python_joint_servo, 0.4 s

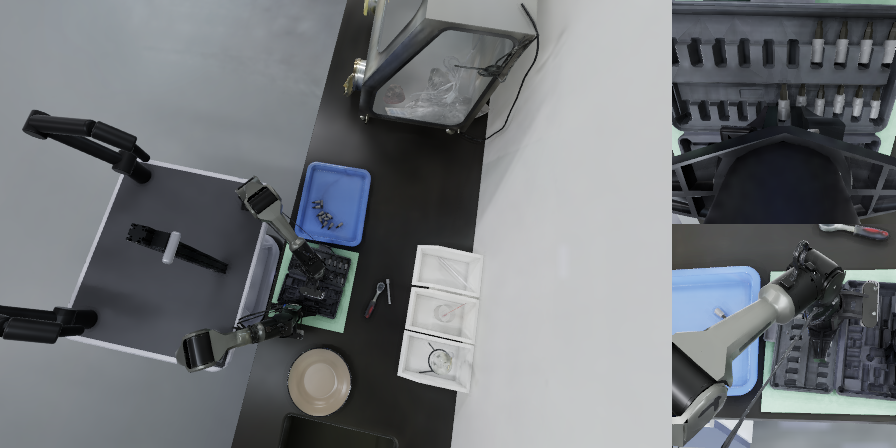R joints 29 103 -55 29 40 94, 267 -75 30, 3 35 -94, 100 5 5, 0. L joints -38 118 -87 -1 63 56, 316 44 38, 1 -1 -100, 100 -7 1, 11. Camera 400 -88 1337, -4 25 -97, 98 20 1
right.servo_j([0.500, 1.790, -0.960, 0.504, 0.690, 1.648])
right.gripper.move(0.000)
left.servo_j([-0.670, 2.065, -1.512, -0.018, 1.093, 0.971])
left.gripper.move(0.011)

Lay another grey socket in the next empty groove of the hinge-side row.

right.servo_j([0.503, 1.819, -0.954, 0.504, 0.680, 1.655])
left.servo_j([-0.675, 2.050, -1.512, -0.017, 1.096, 0.977])
left.gripper.move(0.003)
